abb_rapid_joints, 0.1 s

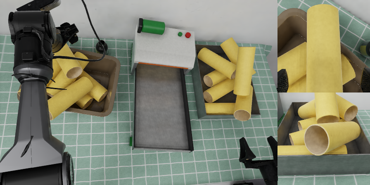R joints -8 -1 3 19 19 -21, 178 -296 145, 96 -4 -28, -3 -100 2, 100. L joints 5 111 -106 -2 65 -25, 480 333 209, 41 5 -91, 48 -86 17, 74. Camera 156 206 733, 31 -19 -93, -7 -98 17
T_ROB_R: MoveAbsJ [-8.1,-0.7,2.9,18.9,19.3,-20.7], vmax, fine, tool0;
T_ROB_R: g_MoveTo 99.8;
T_ROB_L: MoveAbsJ [5.2,110.6,-106.0,-2.5,64.8,-25.0], vmax, fine, tool0;
T_ROB_L: g_MoveTo 73.9;

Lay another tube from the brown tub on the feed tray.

T_ROB_L: MoveAbsJ [3.6,110.2,-101.3,-1.5,63.2,-26.7], vmax, fine, tool0;
T_ROB_L: g_MoveTo 74.3;
